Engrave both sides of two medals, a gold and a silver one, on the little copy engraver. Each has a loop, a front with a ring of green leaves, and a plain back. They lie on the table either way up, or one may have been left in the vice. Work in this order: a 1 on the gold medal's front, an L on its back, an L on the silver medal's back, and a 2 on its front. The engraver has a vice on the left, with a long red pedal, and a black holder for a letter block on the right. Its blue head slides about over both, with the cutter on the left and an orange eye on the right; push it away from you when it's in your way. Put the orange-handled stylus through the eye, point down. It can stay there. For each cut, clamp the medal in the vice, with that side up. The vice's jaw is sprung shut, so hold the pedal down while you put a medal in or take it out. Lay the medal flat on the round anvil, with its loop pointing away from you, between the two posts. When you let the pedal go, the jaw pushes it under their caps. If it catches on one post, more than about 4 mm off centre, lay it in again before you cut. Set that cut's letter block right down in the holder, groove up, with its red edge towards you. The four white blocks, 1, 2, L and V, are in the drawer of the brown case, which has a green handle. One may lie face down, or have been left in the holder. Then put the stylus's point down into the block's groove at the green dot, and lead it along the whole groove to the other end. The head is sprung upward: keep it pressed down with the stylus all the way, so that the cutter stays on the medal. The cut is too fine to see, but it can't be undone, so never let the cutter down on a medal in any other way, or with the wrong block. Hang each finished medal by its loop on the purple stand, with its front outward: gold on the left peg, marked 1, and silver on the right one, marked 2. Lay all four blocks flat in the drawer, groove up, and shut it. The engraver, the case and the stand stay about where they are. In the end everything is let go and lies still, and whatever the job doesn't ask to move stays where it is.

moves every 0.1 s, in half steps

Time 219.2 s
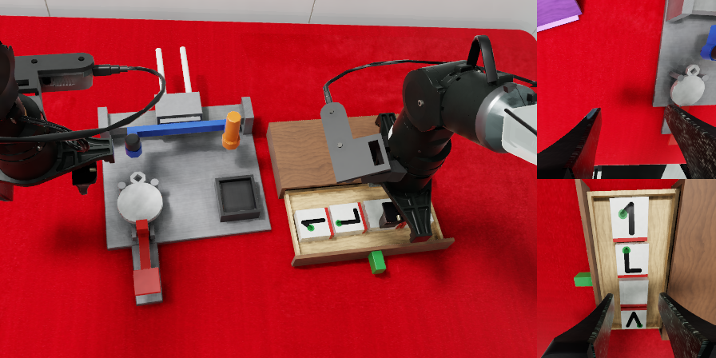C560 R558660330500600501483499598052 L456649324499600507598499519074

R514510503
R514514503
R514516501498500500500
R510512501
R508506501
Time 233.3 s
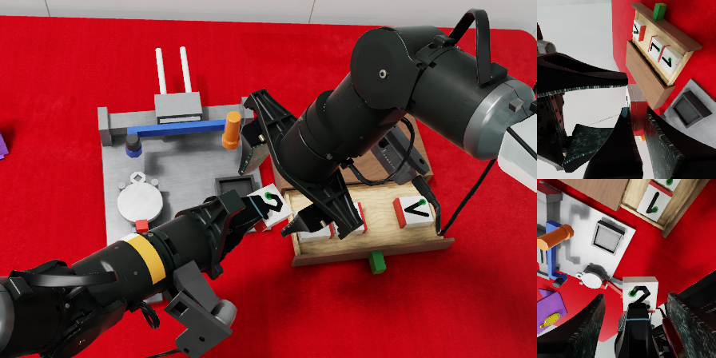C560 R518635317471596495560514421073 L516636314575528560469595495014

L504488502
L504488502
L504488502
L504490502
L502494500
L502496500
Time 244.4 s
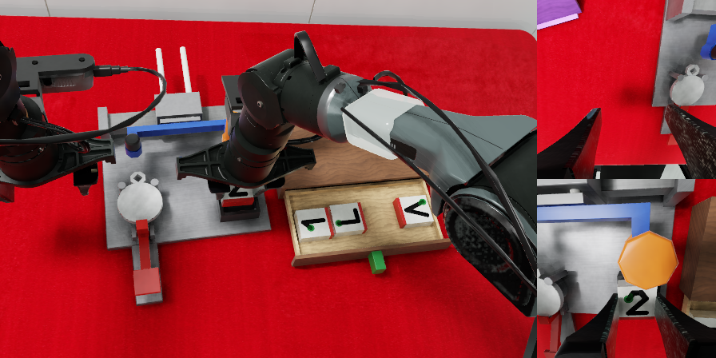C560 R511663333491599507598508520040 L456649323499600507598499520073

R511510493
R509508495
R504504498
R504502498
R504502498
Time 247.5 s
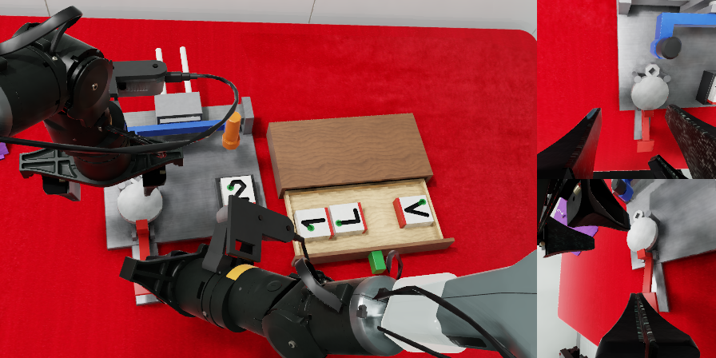C560 R487656304437564544574567508000 L475653327499600506598500517073

R487534489508500501500 L553516511504498496500
R491522493 L535508510504498496500
R493522493 L523510508
R497526494504498498500 L517512510
R497528494 L515514510
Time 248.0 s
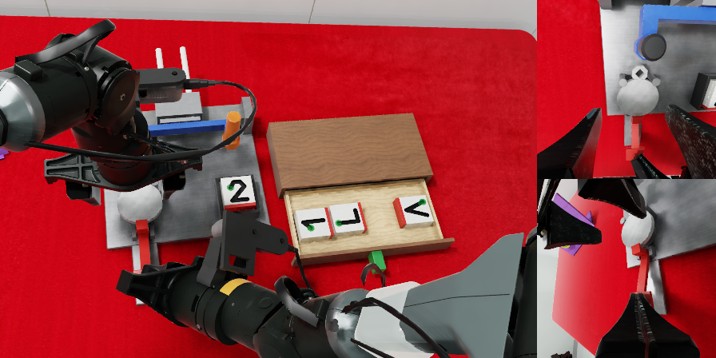C560 R486661303438563546574566510000 L479656327499600506598500518073

R497526494502498496500 L516514506502498498500
R497524494 L516514506
R497522492 L514510503
R499524494502498496500 L514502505
R500526496 L513498507
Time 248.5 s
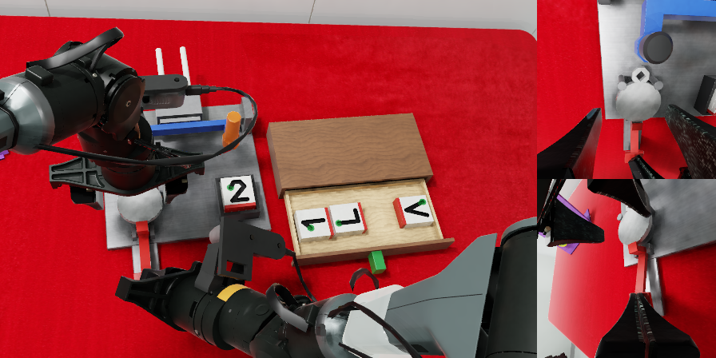C560 R485663303438562547574566511000 L479659327498600505598501519073

R500524498 L513496507
R500520496 L514496505
R500516496 L514496505
R500516496 L510496505
R500516496 L506498505
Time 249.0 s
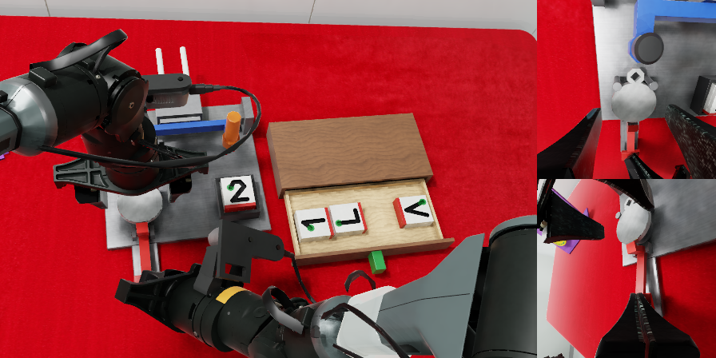C560 R485664303438562547575566511000 L480659328499600506598500519073

R500514496 L504498502
R500510496
R500508496
R500506498
R500504498
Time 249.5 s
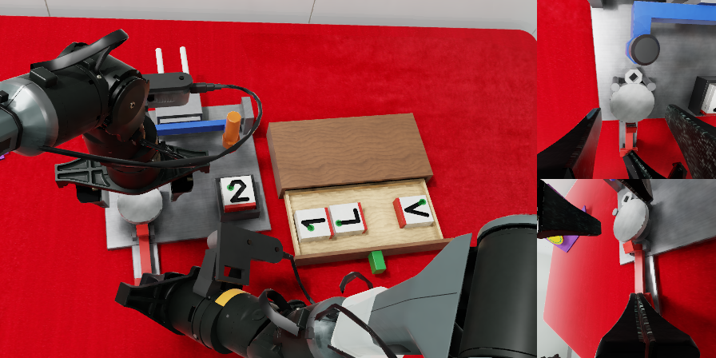C560 R485666302438563547575565512000 L481658328499600507598499519073

hold
hold
L496512496
L495522493498500502500
L495530493
L496536496
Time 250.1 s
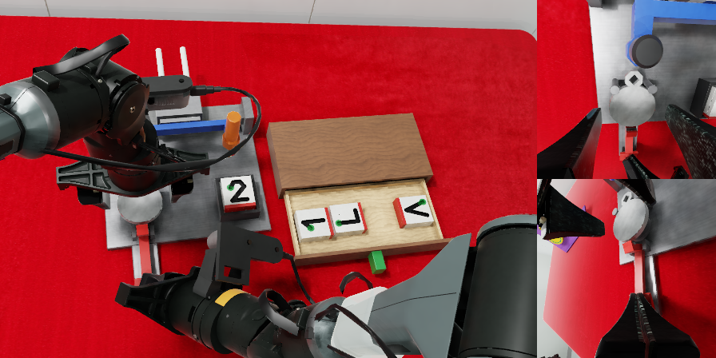C560 R485666302438563547575565512000 L481661328499600507598499519073

L498532498
L498526500500500500500
L498516498
L496510496
L497508494
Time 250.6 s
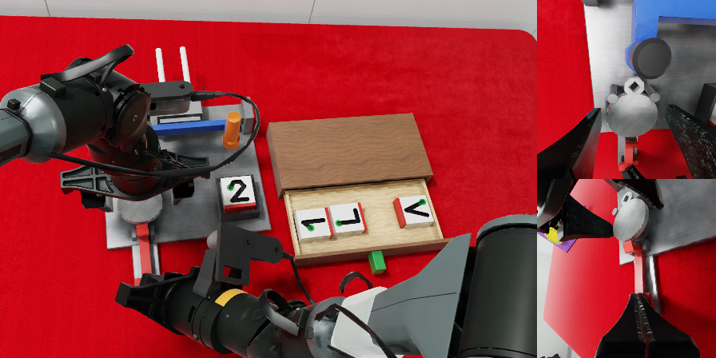C560 R485666302438563547575565512000 L481663329500600508598499519073

L495508493
L497508494
L497508494
L497506494
L496504496
L498502498498500502468
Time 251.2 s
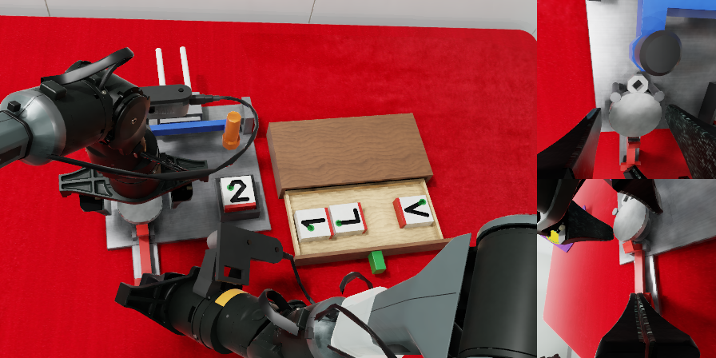C560 R485666302438563547575565512000 L481664328499600507598499519067

L500500500500500500468
L500500500500500500482
L500500500500500500487
L500500500500500500487
L500500500500500500487
L498494502488500499490
L496490502478498496490
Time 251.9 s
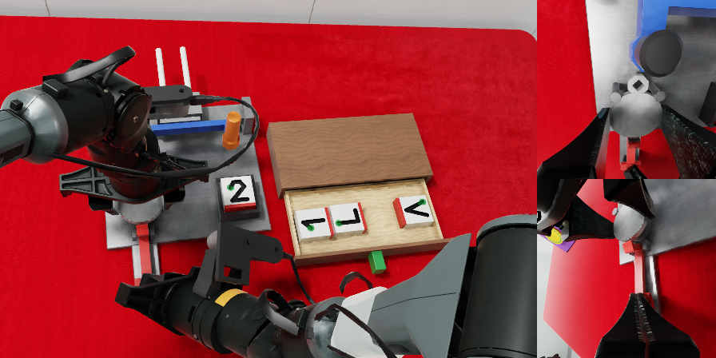C560 R485666302438563547575565512000 L481664328499600504598500519055

L498488500475500493490
L500488496477498494490
L503480486484500496490
L508472477492500497490
L508468477
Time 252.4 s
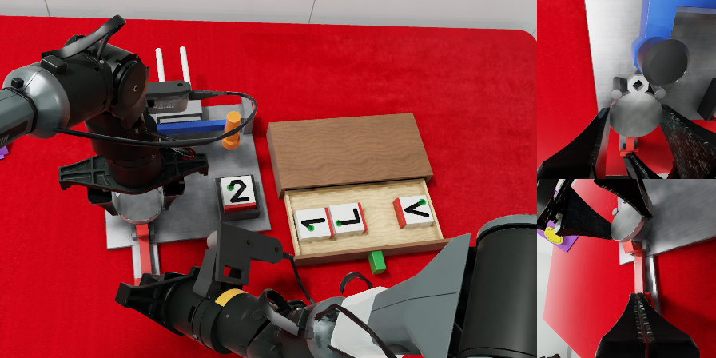C560 R485666302438563547575565512000 L481663327501600493598500520055

L506464479
R504486504500502500500 L500462484496488496490
R507472511498504504500 L493462489497478494490
R505450511497502508500 L493454485495466491490
R503432514497502512500 L494446483495458489490
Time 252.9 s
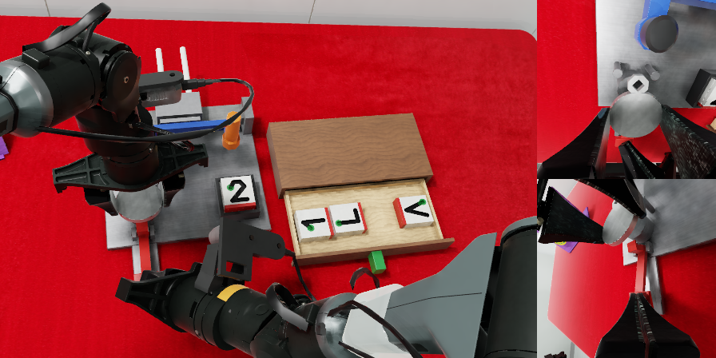C560 R485662303437563546574566511000 L481656325505600493596498530055

R503416512498506522500 L496444483497456488490
R505408511499508530500 L500446484499458486490
R503416512503510528500 L501458488499466488490
R505408513503510534500 L501458486499468490490
R507396511504512541500 L502456484499466488490
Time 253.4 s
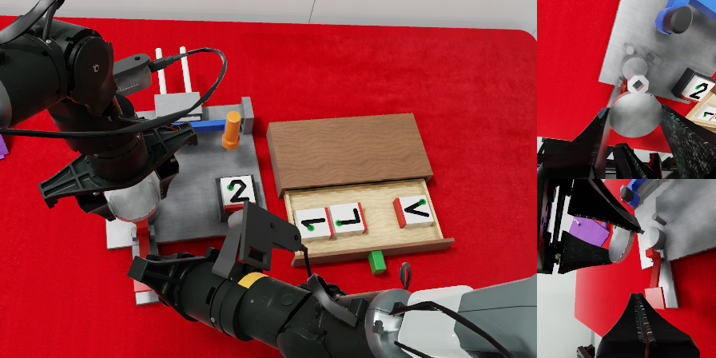C560 R487649303431556547565576505000 L481648321512599494585493552055

R507406511502512538500 L501462488499470490490
R511406509504512539540 L501462488499470490490
R513408507504512539540 L501462488499470490490
R515410508504510537533 L501464488501470490490
R509426507505508531513 L501470492501478492490
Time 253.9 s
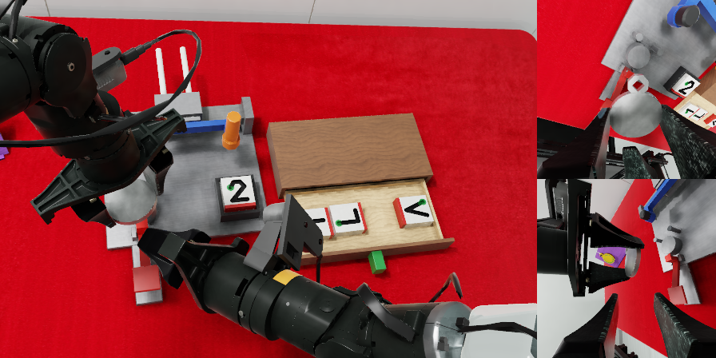C560 R490637303425542551549587500043 L481642317517598496574490567055

R507442511503508528500 L499470492501476490490
R505454515503508528500 L499468490501474490490
R505458515503508530500 L497466488501472490490
R504460517505508527500 L499470494501476492490
R498472516504506521500 L498478496501482494490
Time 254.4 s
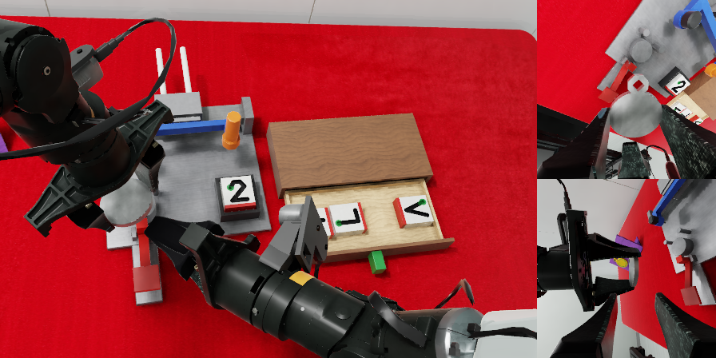C560 R491633304422533554537593497044 L480638315521598498563488576055

R492480517504506517500 L498484496499484494490
R490486517504506517500 L496486496498484496490
R488486517504506517500 L496486496498484496490
R488482515504504517500 L496484498500486496490
R491476511505502513500 L498486500500490496490
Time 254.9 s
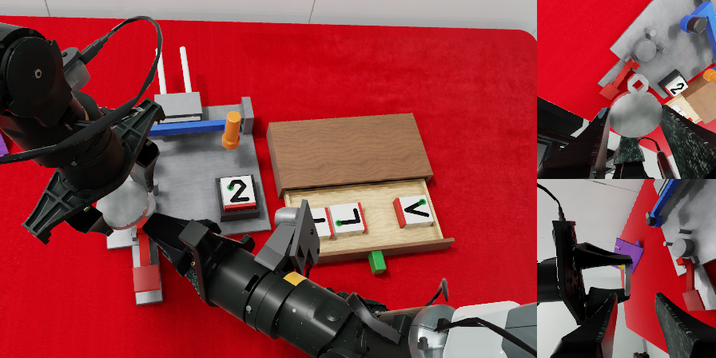C560 R490635305423530555533594494044 L480637314522598498557489582055

R493472509507502511500 L500488502502494496490
R495470512507502511500 L500490502
R495472512507502511500 L500490502
R495470512507502511500 L500490502
R495476510505502509500 L500492504
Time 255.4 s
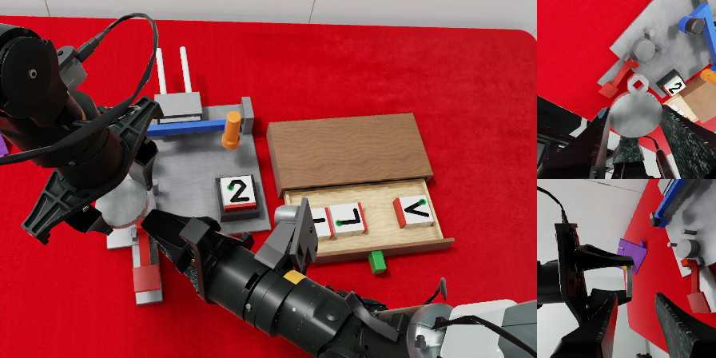C560 R490633306422528556531595496044 L480636314523597500556487582055

R495482506503502506500 L500496502
R498488504
R500494502
hold
hold
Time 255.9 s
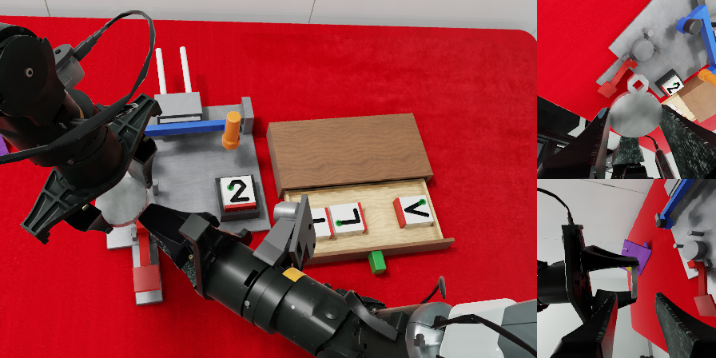C560 R489632306422525557529596497044 L480635314523597500555487583055

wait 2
R491504505498500498500
R483510510
R478512516
R478520516496502496500
R480518514
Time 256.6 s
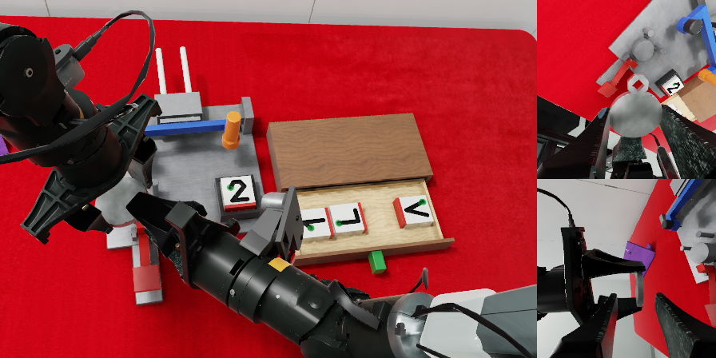C560 R486631309422524558527596497044 L480635314523597500555487583055

R483518510
R489518507
R491518507498500496500
R489518507
R489516509
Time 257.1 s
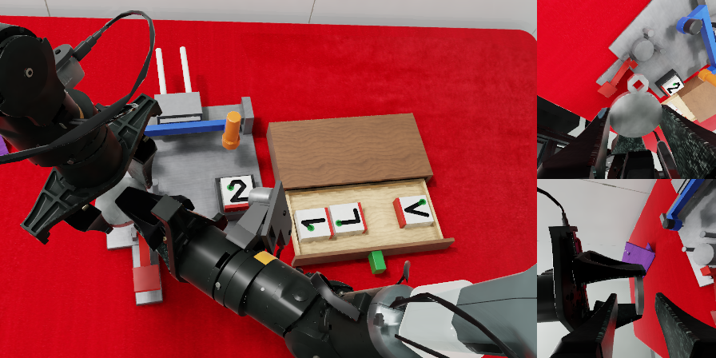C560 R483633311422524558528596497044 L480635314523597500555487583055

R489512509
R493512505
R496512500
R498512498
R498512498
R498512498
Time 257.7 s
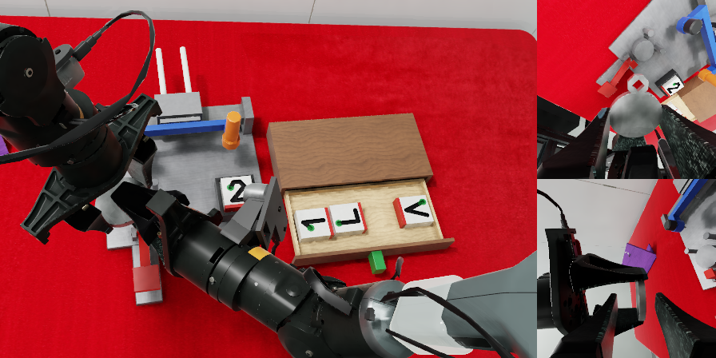C560 R482633312423524559527596497044 L480635314523597500555487583055

R500512498
R500510498
R500506498
R500504498498500500460
R500504498498502500460
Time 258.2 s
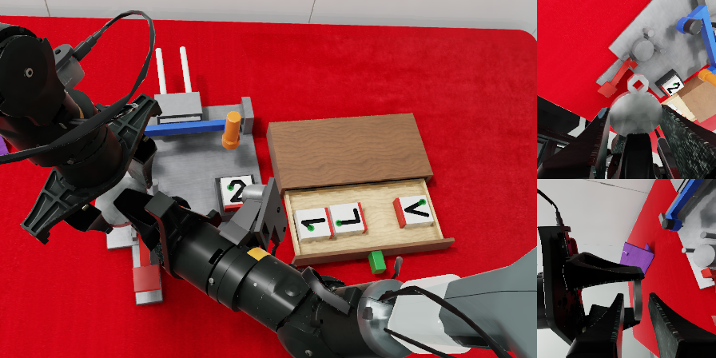C560 R482634312422525558528596496019 L480635314523597500555487583055

R500502500500502500471
R500500500500500500491
R500500500500500500494
R500500500500502500494
R500500500500500500494
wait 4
L500500500500500500532
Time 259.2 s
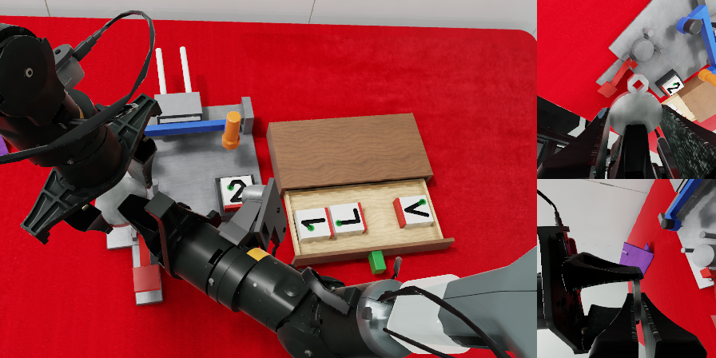C560 R482634312423526558529596496007 L480635314523597500555487583060

L500500500500500500532
L500500500500500500522
hold
hold
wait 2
R500496500535490475494
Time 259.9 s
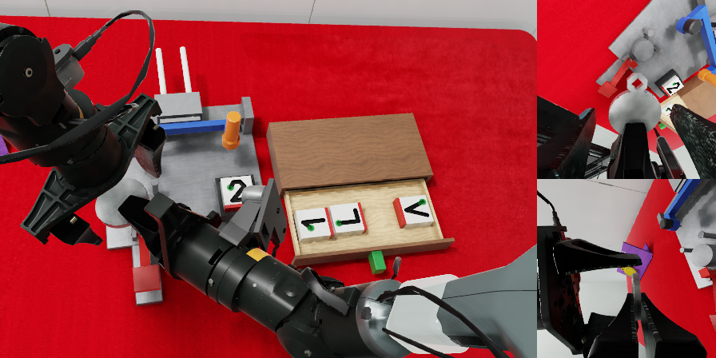C560 R482635312423526558530595498007 L480635314523597500555487583086

R500496500572480449494
R500496500598472430494
R500492502606470424494
R500488504608468423494
R500488504610468423494
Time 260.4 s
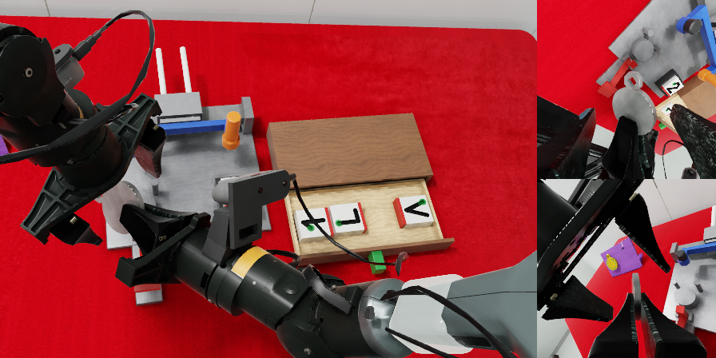C560 R482636311423527557562551560007 L480635314523597500555487583086

R500488504610468423494
R500488504608468425494
R500486502608468425494
R498486500608468423494
R498486500608468423494
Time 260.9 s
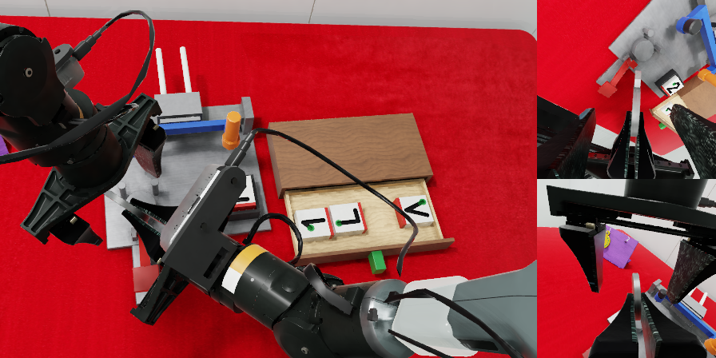C560 R483637312423528557545460580007 L480635314523597500555487583086

R498486500608468423494
R498486502608468425494
R498486500608466425494
R496484502608466425494
R496484502610468425494
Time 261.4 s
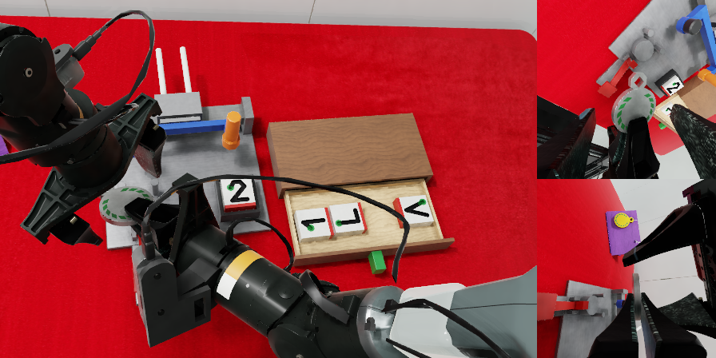C560 R483637312423529557486406530007 L480635314523597500555487583086

R496484502575478451494
R498486504538490478494
R498490504512498497494
R498492502
R496492502
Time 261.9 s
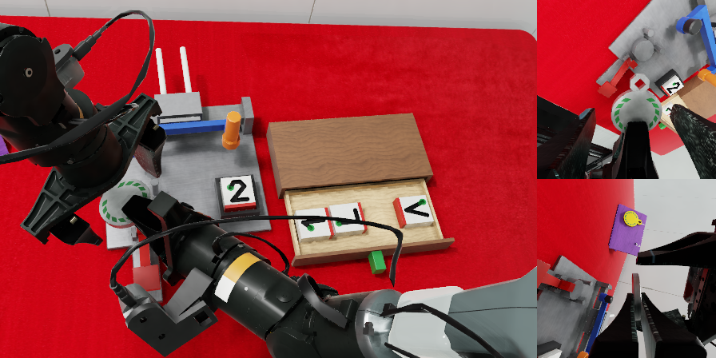C560 R483636312423528557469405505007 L480635314523597500555487583086

R498492502
R498494502
R498496500
hold
hold
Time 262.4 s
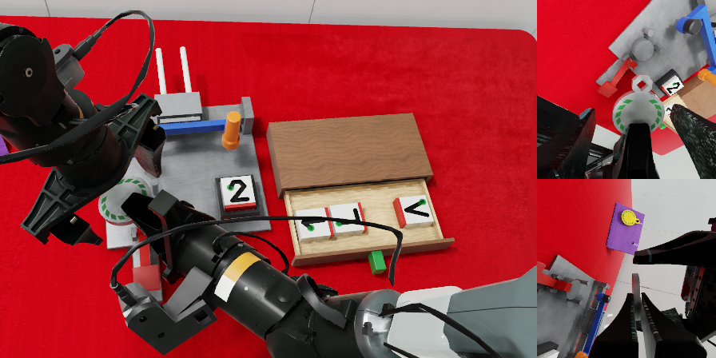C560 R483635313423527558470405505007 L480635314523597500555487583086

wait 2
L504504500
L508506503
L508506501500502500487
L506506501498502500487
L504506500498502500493
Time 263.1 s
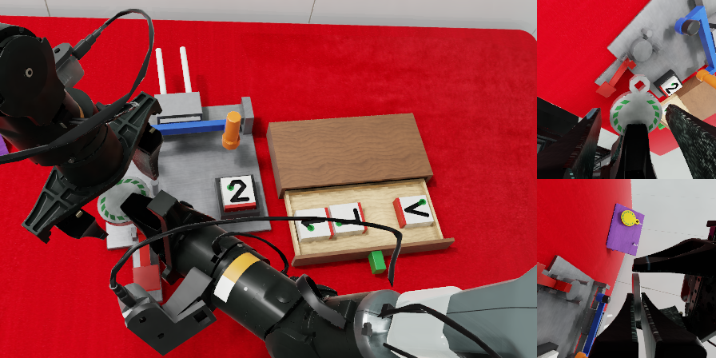C560 R482635312423527558470405504007 L480635314524597501554486583074

L504506500
L506504499
L506504499
L504502500
hold
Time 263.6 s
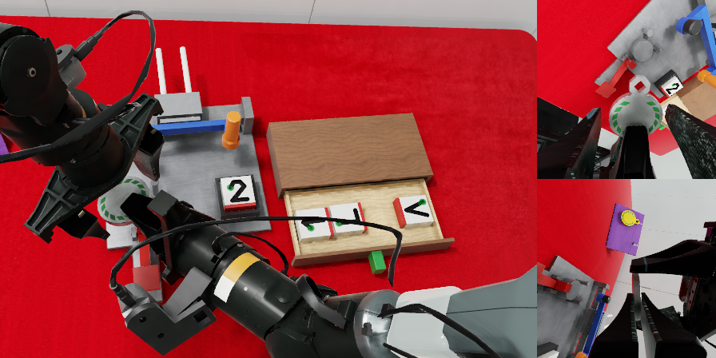C560 R482635312423527558471405505007 L480636314524597500554487583073

L502500498500502500468
L500500498500502502468
L500500498500502502483
L502500498500502500487
L502500498500500500487
L500500498500500500487
R500500500500500500519
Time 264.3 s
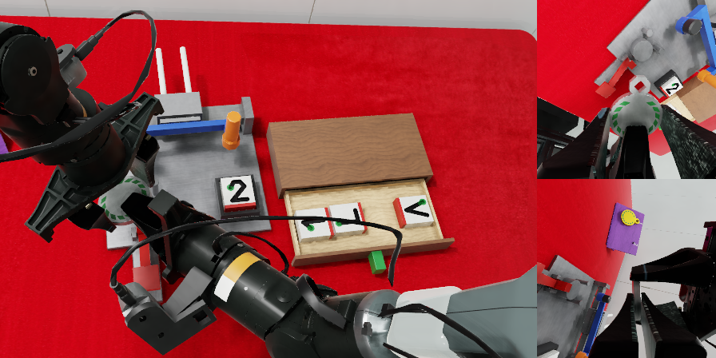C560 R483635313423527558471405505009 L480636314524597500554487583055

R500500500500500500519
R500500500500500500513
hold
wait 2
R519494488
R537486474500496500500
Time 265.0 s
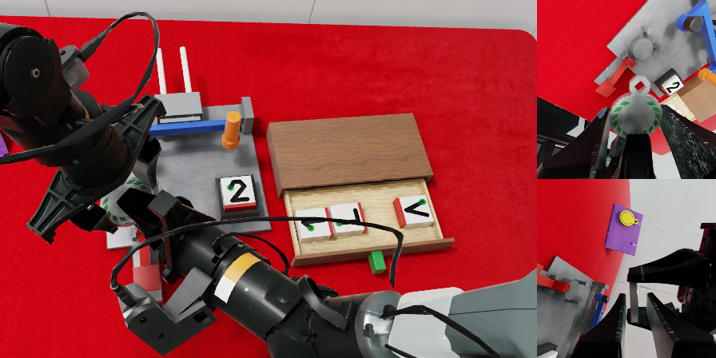C560 R483634312423526558471404504024 L481636314524597500555487583055

R548494461490498499500 L483508508501510506490
R553508455478502498500 L470514515503522512490
R530528463466508499500 L469524525504536517490
R511544473458514500500 L474532534508544519490
R496552479454516499500 L488536535510548519490
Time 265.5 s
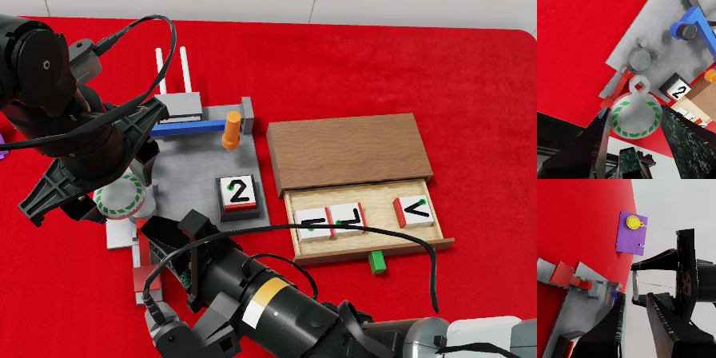C560 R489636305424534556474406521024 L478640318517599499569489571055

R489552485452518501500 L501538534512550519490
R485556486452518501475 L507538535512550517490
R485558486452516499475 L510538535514550518490
R487556493452518499490 L510538535514550518490
R490556497452518501500 L510540535514550518490
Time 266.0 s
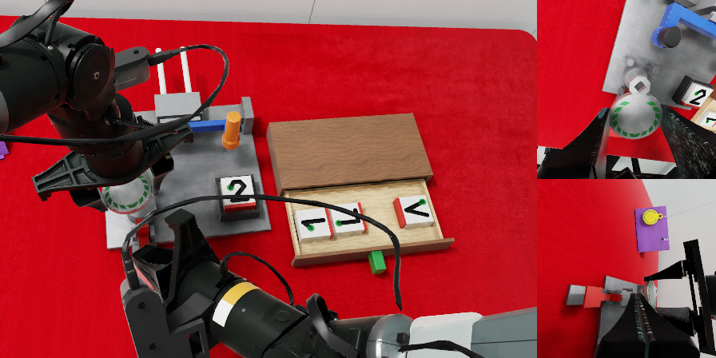C560 R485645302430550552481417553000 L479649324505600501590495544055

R490558497456518500500 L509546527513546515490
R492562497458516498500 L506552521511544515490
R492564495472510495500 L508552517509530509490
R496562496483506492500 L509548515508518505490
R498546498493502493500 L507532511506510503490
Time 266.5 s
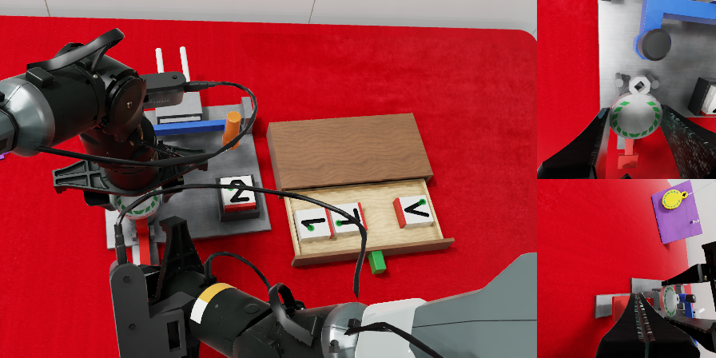C560 R483657301436561547486431571000 L481659327500600505597499524055

R500536496499500492500 L503516506504506502490
R498530496501498492500 L502506504
R500526496503496492500
R501524494501496494500
R502520496501498494500
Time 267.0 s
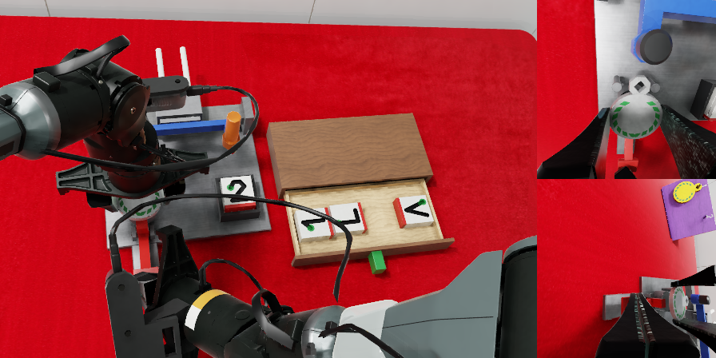C560 R483661301438563546483431571000 L481660328499600506597499523055

R505522494501498494500
R505524494501498494500
R505526494501498492500
R507528493499498492500
R507522495499498494500
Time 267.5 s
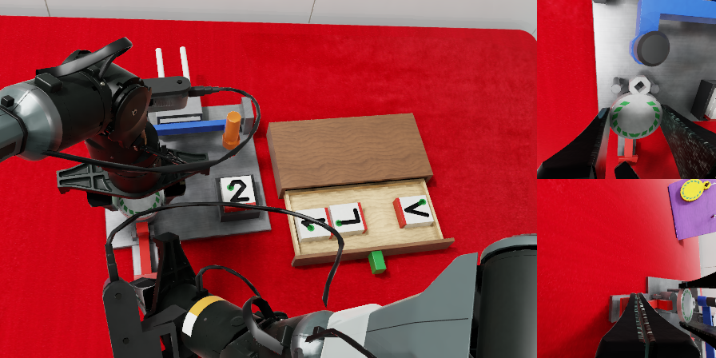C560 R483664300439564547481431570000 L481660328499600507598500522055

R506516497499498494500
R506512497
R506512497
R506512497
R506512497
R506510497
R506510497
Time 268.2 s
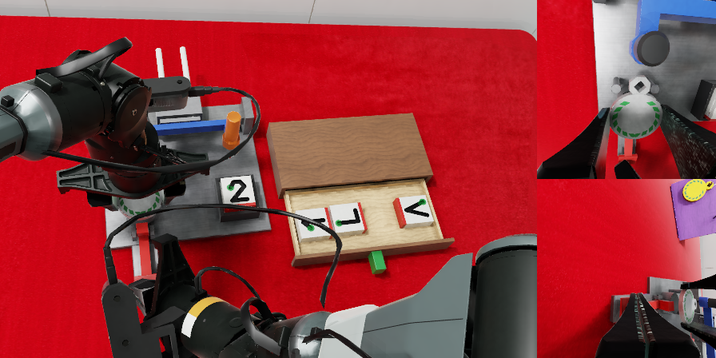C560 R483665300439565546480431570000 L481660328499600507598500522055

R504508496
R504506496
R502504496
hold
hold
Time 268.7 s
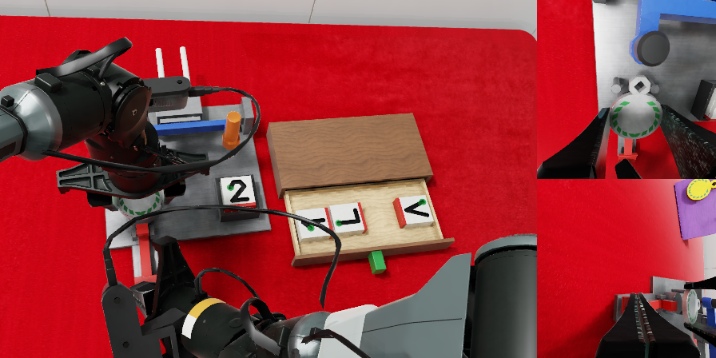C560 R483666300440566545479432570000 L481660328499600507598500522055

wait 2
L498506498
L496512496496500502490
L496512496
L496514496
L496514496496500502490
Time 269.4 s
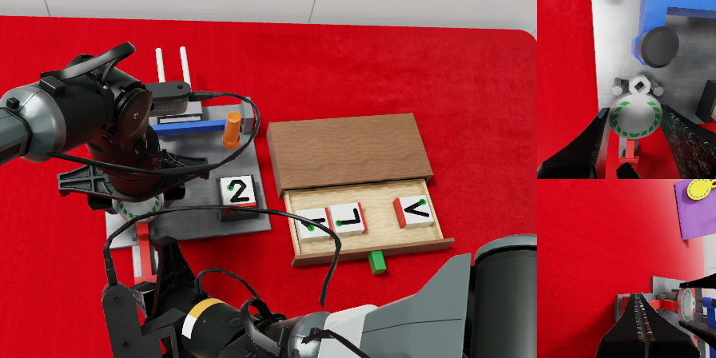C560 R483666300440566545479432570000 L481663327498600506598501521055

L496512496
L498510498
L500510500
L500508502
L500508502
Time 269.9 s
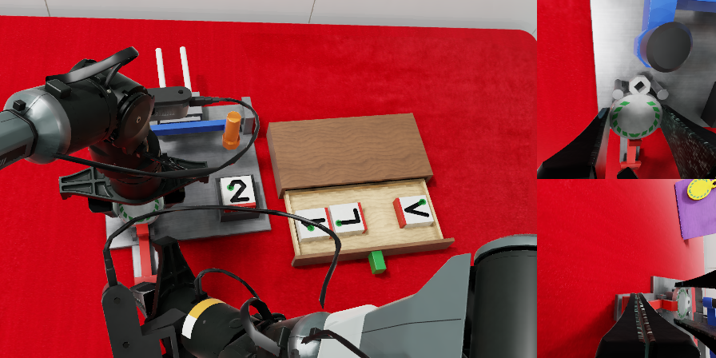C560 R483666300440566545479432570000 L481665327497600505598502521055

L502504502
hold
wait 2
L500502502500498498520
L500502502500498498520
L500502502500498500513
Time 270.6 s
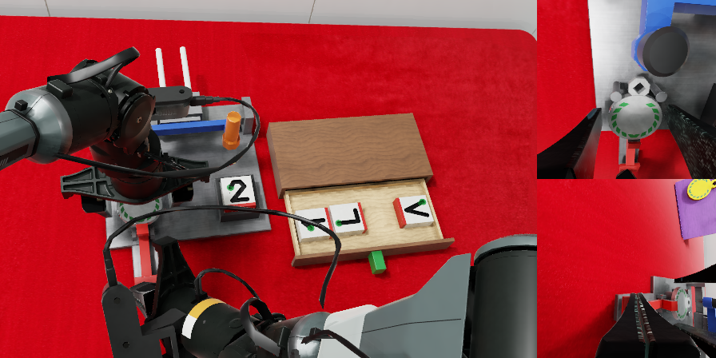C560 R483666300440566545479432570000 L481665328498600505598501521073

hold
hold
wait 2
R508492505498502502500 L492470501502498498500
R515482508496504502500 L485444505
R515466510493504505500 L460438494
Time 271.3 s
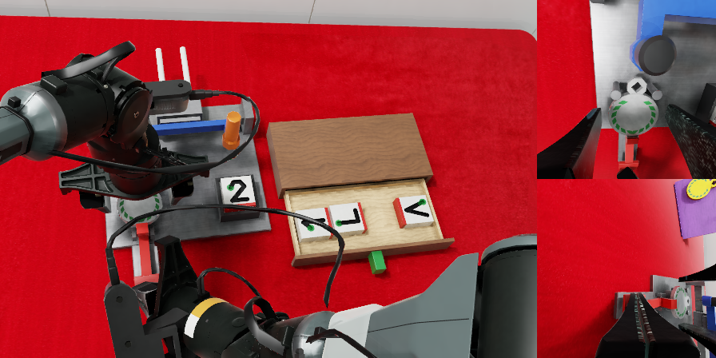C560 R484665300440566545479433571000 L480661329499600507598500522073

R511454511493506509500 L436442481498500498500
R507456511495504510500 L436460475
R503456514491506511500 L428474477496504500500
R500450518488510515500 L424478480500506500500
R496440522486512519500 L413478483502506500500
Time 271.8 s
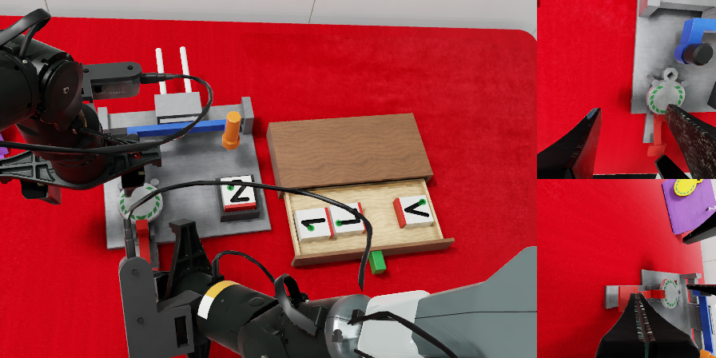C560 R487659301439567543486437577000 L466653326499600506598500520073

R499436530480516520500 L423474482
R504436539472520521500 L437470484500502500500
R511438547468524519540 L465478488
R517442552468526517540 L483488488
R521444554468526515529 L493496487
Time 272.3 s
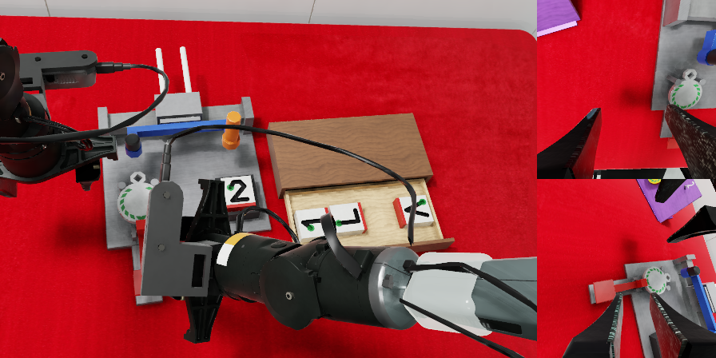C560 R490651308440570538504455589036 L457649325499600509598499519073

R522446557469528513509 L495498487
R524448559469530511500 L495498489
R526450559469532509500 L495498489
R530456561470532503500 L497498492
R534464564470534499500 L499500494
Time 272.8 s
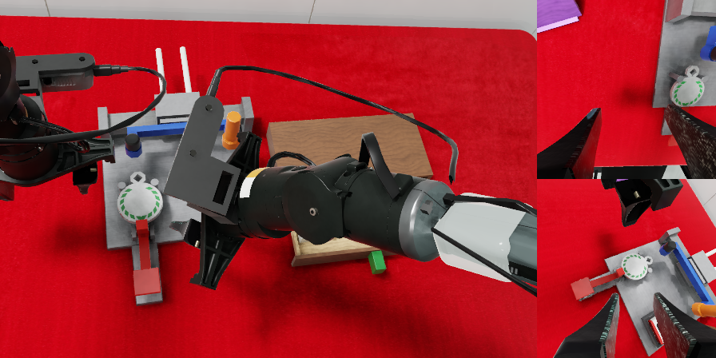C560 R496645319445577532526479594040 L456649324499600507598499519073

R534464566470534497500
R535468566472536495500
R537470566475536491500
R537470566475536489500
R537472566477538488500
